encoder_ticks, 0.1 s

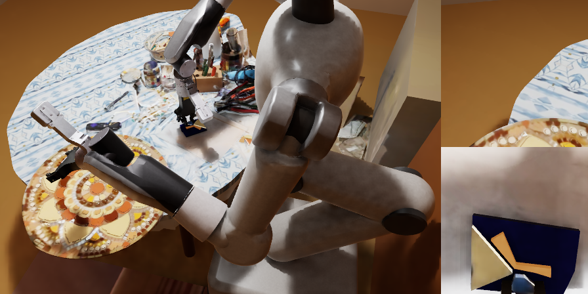R joints 89 35 -126 -98 3 14 52, 350 -161 19, -1 0 -100, 68 74 -1, 18. L joints -16 18 7 -103 -27 61 8, 563 227 184, 79 -11 -60, -14 -99 -1, 69. Camera 15 655 924, 17 -62 -77, -97 -26 0
3058,2452,610,938,2087,2209,2635,18,1868,2258,2130,878,1737,2747,2139,69

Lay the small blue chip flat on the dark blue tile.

3059,2453,610,939,2086,2209,2635,7,1868,2258,2130,878,1737,2747,2139,69
